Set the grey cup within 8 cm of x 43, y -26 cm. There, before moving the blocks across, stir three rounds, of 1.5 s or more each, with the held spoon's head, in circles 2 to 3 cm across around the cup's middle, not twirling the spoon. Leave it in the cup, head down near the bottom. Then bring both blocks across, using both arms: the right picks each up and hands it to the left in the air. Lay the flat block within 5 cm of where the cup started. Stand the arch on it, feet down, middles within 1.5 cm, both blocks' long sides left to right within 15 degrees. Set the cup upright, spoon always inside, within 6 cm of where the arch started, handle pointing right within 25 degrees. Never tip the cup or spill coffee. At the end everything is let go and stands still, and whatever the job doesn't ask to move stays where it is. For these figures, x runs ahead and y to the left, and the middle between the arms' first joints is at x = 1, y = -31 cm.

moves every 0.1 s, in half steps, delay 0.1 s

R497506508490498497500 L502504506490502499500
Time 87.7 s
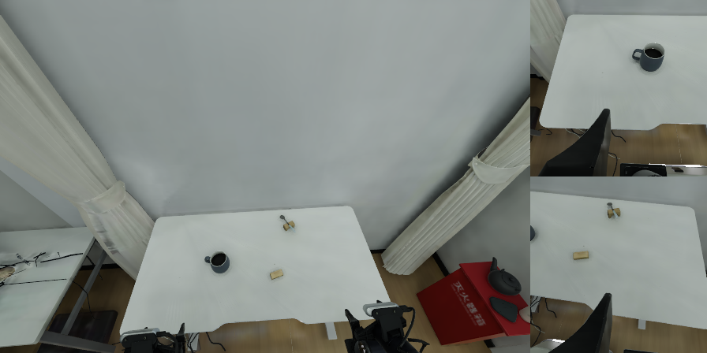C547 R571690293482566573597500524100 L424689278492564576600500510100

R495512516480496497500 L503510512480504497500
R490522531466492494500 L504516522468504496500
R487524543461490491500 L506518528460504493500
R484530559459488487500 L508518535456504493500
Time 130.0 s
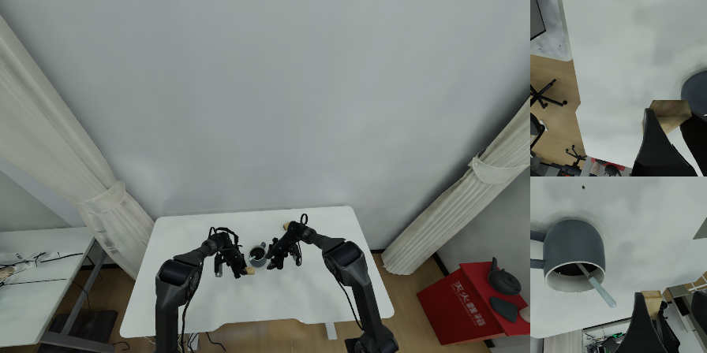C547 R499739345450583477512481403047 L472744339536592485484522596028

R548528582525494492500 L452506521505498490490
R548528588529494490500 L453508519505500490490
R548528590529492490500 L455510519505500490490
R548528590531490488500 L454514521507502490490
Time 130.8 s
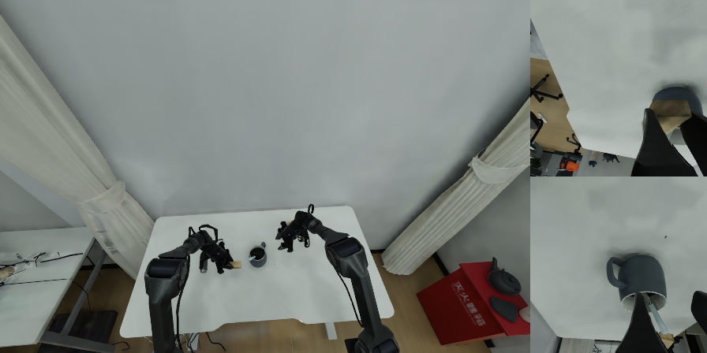C547 R512744370457590498520507402047 L455748347545589491486516598028

R544528581529488486500 L458516531513502493490
R544528583529488486500 L458518531515502493490
R546528585529488484500 L458520533515502493490
R544528583529488484500 L458522531515502493490
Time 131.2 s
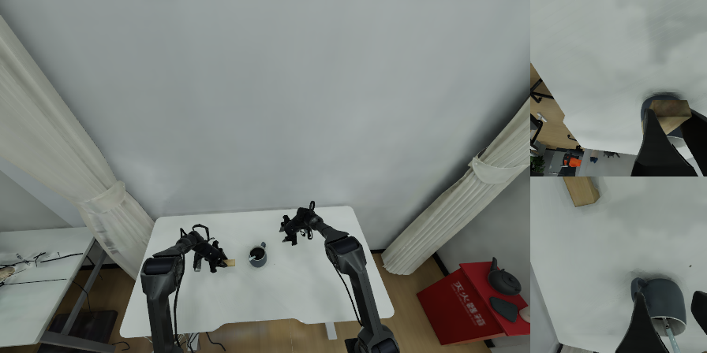C547 R517747382463592508527519406047 L448751350548587496488511599028

R546530585529488484500 L460526529513502493490
R546532587529488484500 L464530528512502495490
R548532588529488484500 L466534528510502495490
R548536586527490484500 L472534524510502495490
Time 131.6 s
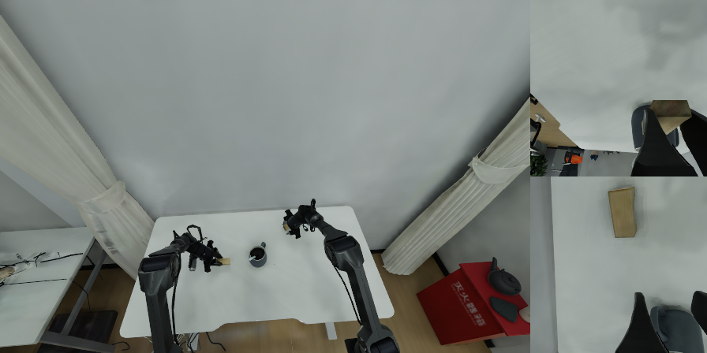C547 R523750395468593519535530411047 L441756354551586500490506599028

R542538579525492486500 L476530520508502497490
R537536569521494487500 L483524517508502497490
R532532556519496489500 L487520517506502498490
R525524542515496491500 L491512515
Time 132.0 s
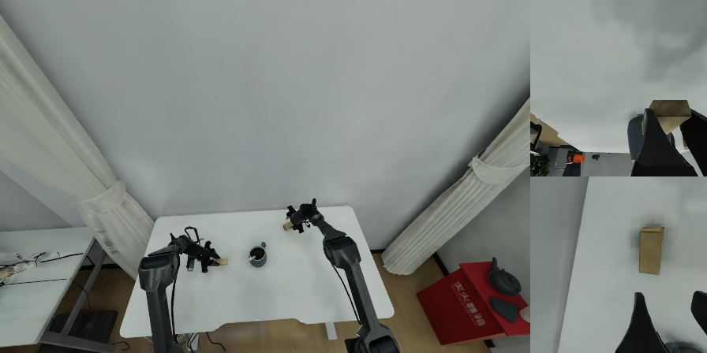C547 R528755406473592528540538417047 L437762356553585502492503600028

R522524534511498493500 L493512514
R518526529508498495500 L495512510
R516528525506498496500 L495512508
R517528519506498496500 L495512510
